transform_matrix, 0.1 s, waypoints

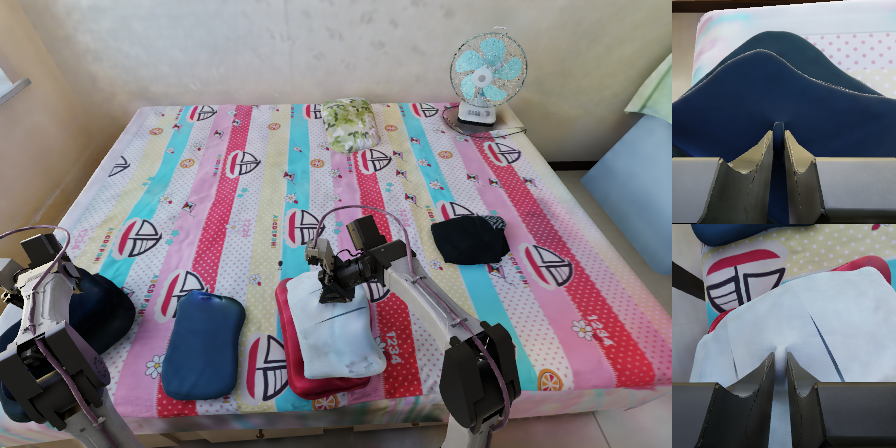R 354 -29 197, 7 80 -59, 98 -17 -11, 10. L 377 665 166, -5 86 -51, 100 2 -8, 9. Camera -58 -37 894, 68 -4 -73, -7 -100 -1
right matrix: 0.185 0.980 0.071 0.354 0.575 -0.167 0.801 -0.029 0.797 -0.107 -0.594 0.197; gripper: 0.010
left matrix: 0.057 0.997 -0.052 0.377 0.516 0.015 0.856 0.665 0.855 -0.076 -0.514 0.166; gripper: 0.009

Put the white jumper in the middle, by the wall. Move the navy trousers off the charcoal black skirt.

right matrix: 0.155 0.963 0.223 0.387 0.491 -0.271 0.828 -0.034 0.857 -0.019 -0.515 0.285; gripper: 0.000
left matrix: 0.017 1.000 -0.015 0.382 0.470 0.006 0.883 0.664 0.883 -0.022 -0.469 0.247; gripper: 0.000
